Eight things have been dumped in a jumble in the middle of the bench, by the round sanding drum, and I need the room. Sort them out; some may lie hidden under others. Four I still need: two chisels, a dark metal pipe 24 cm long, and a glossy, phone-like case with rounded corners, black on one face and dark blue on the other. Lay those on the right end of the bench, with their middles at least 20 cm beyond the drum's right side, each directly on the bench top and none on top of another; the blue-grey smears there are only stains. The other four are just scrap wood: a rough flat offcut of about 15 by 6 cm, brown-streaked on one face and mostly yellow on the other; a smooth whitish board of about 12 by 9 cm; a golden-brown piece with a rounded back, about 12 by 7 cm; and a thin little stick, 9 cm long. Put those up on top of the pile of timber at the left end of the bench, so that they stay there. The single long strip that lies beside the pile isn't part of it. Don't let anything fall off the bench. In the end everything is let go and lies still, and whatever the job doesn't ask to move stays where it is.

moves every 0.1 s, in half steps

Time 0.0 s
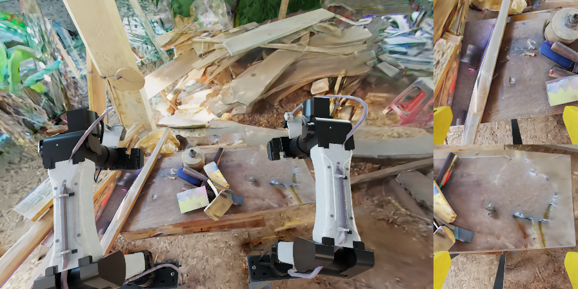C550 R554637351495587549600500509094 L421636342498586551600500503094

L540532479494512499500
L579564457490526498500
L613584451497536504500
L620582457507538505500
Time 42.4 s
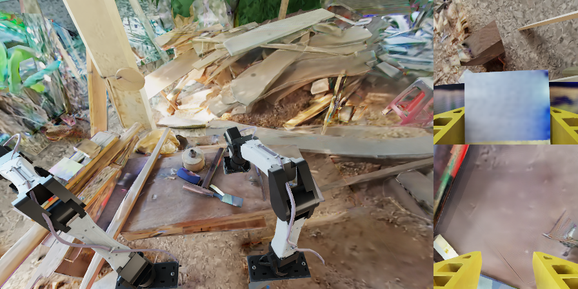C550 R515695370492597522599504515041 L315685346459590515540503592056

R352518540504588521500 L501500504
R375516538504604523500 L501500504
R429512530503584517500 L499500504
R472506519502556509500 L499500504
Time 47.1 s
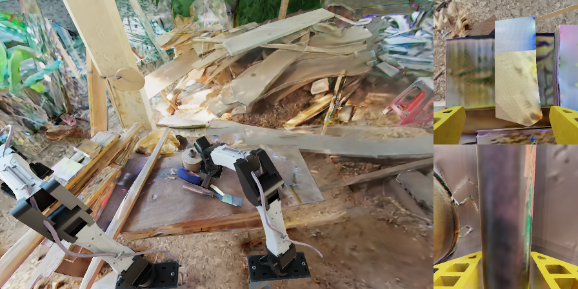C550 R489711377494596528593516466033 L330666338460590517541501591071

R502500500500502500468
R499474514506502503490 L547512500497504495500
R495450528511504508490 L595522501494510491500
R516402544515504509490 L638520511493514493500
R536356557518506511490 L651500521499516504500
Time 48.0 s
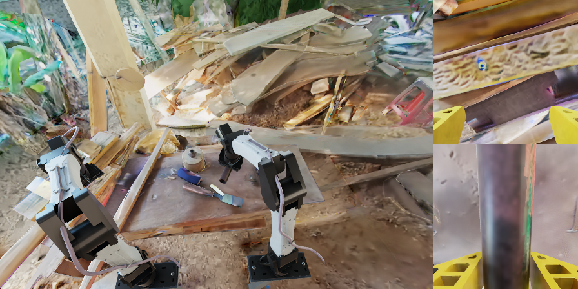C550 R514695376498597523593510464033 L374675343469593517558505581071

R668450480507470493490 L644514514497504506500
R662458481509466494490 L642514514497504506500
R659456484511462494490 L645516510495502503500
R659458484514460492490 L646520504495500503500
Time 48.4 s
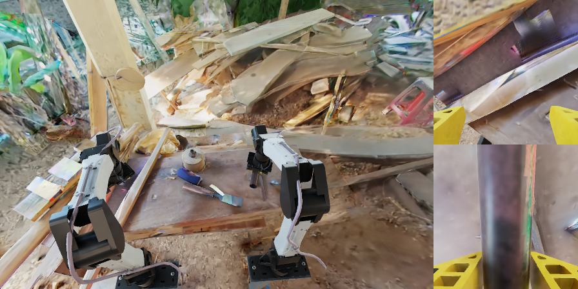C550 R544695370500598518596505473033 L401679346471594516567509573071

R640496469505454495490 L646520504495498503475
R619536451496448497490 L646520504495496503475
R563560467498440498490 L641522505497494504488
R522568490506434499490 L641530507495492503500
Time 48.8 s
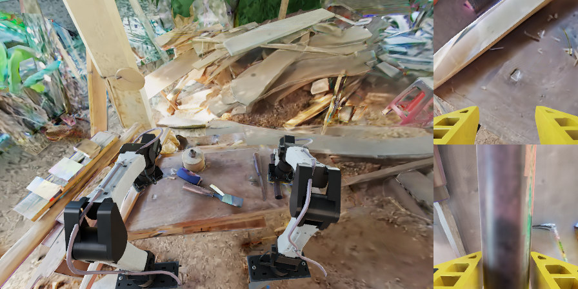C550 R562704361499599513600502493033 L429683347472595512574514566047

R502550523514448499490 L642528512495490503500
R500532535518466499490 L645522520500490502500
R502510533516482501490 L650518527506488501500
R503498527514492501490 L653518528506488499500
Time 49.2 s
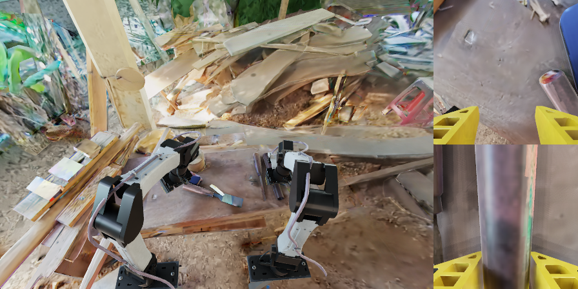C550 R562711365498598520599500510033 L451687348471595508576518563047

R502492521510496502490 L658522527505490497500
R503490517508498501490 L662524526503490494500
R503490517508498503490 L668526525504490491500
R503490517508498503490 L673528523502490488500
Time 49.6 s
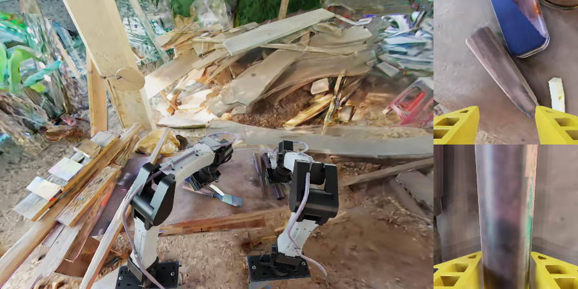C550 R562711366498598520599500512033 L482692352471595508577518561047

R503490517508498503490 L645526506498486491500
R503490517508500501490 L616522491491482496500
R503490515508500501490 L567514488494482497500
R503490515508500501490 L539508499501486494500
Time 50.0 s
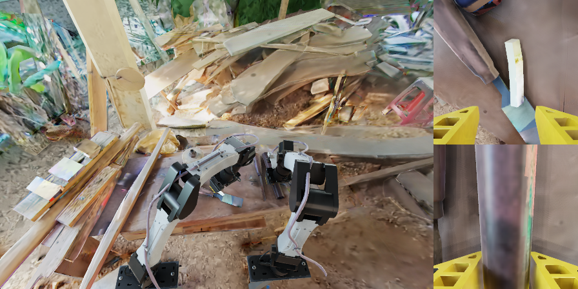C550 R562711367497598522599500513033 L498695351471596503575521563047

R502492509 L516502501501490496500
R501492506 L509500504501492496500
R501492506 L508504501500494498500
R501492506 L506506501
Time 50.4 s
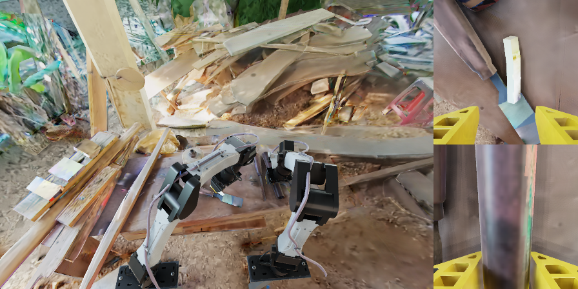C550 R562711367497597522599501513033 L499695352472596503573519565047

R501494506 L506506501
R501494506 L504504501
R501494506
R502494502
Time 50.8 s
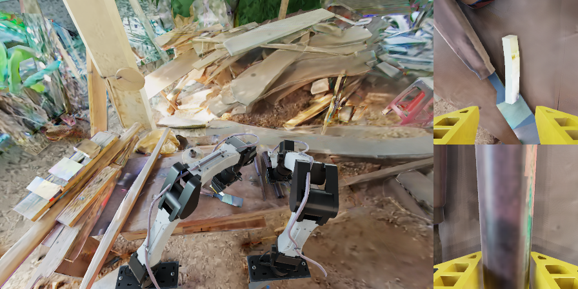C550 R562711368497597524599500513033 L499696352473596502572519567047

R500494500
R502494500
R502496500
R500496500
R502496500
R502496500
R502496500
R500496500
R500496500
R502496500
R500496502
R500496500
R500496502
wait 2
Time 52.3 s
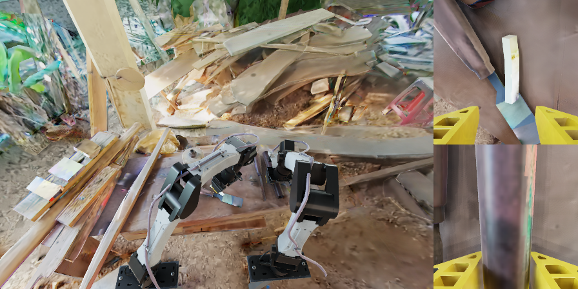C550 R562710368497597524599500512033 L500696352473596502572519567047

hold
R500506498498500500490 L475508493498496502481
R499512494496500501490 L447514488495492505481
R500512498498500500490 L437522499500492500490
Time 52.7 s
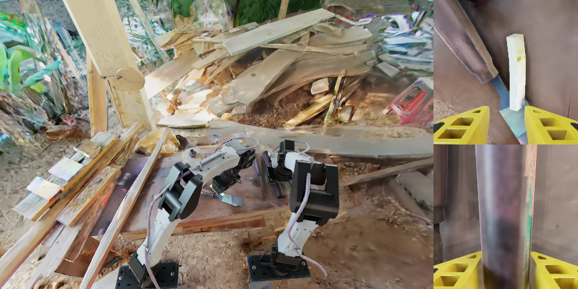C550 R562710368497597524599500512033 L497701350470595500571523566029

R500510502 L442510518510490490500
R500510502 L466506530515494484500
R500510502 L483512525513500486500
R502508502500500500516 L494522513508504491500
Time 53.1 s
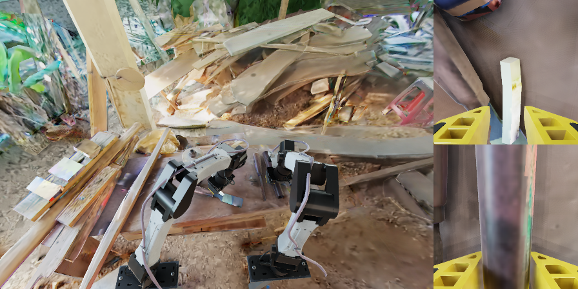C550 R562710368497597524599500512033 L494705355477597506570513570028

R501504504500500500516 L487524502503504496500
R500506502500500500514 L486518499502502498500
R500508498 L486516499
R502478511504500499500 L487510502502500498500
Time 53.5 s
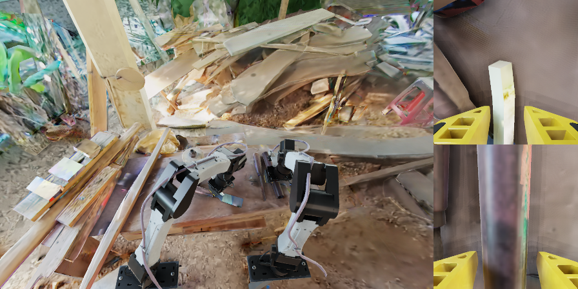C550 R562710369497597525599500512048 L495710356479598508571509570028

R506444525513500498500 L487510502
R500406498515500497500 L486506499
R495388460515502497500 L486504499500502500500
R486426400496500499500 L484502497
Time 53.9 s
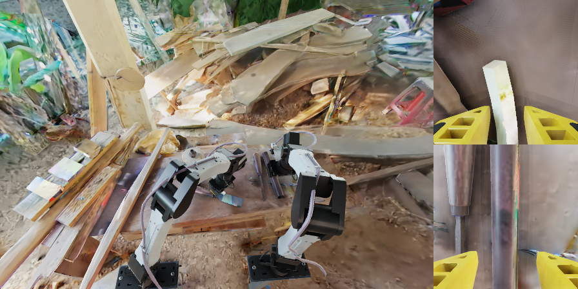C550 R562692367498594533599497512048 L496711357481598511571506570028

R479474360479500504500 L483502495
R482522385475500506500 L481500494
R492540433479500504500 L481500494
R497538471487500502500 L483498495
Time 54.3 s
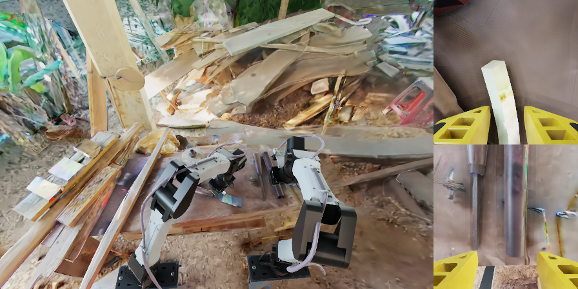C550 R560687354498596529599498512048 L496712357482598511572506569028

R497536473487500502500 L483498495
R496536475487500502500 L486498497
R498532477487500502500 L490498498
R499526484489500502500 L494498501
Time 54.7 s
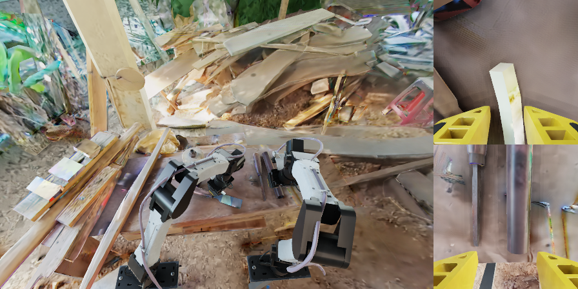C550 R560690352497596527599499512048 L495712356481598510572506569028

R500518490494500501500 L496498501
R499514492
R499510496
R500506500
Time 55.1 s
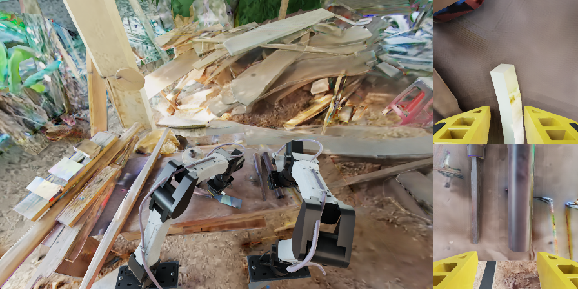C550 R560691351497597525599500512048 L494712356481598510572507569028

R500504500
hold
hold
hold
L500498500500498500473
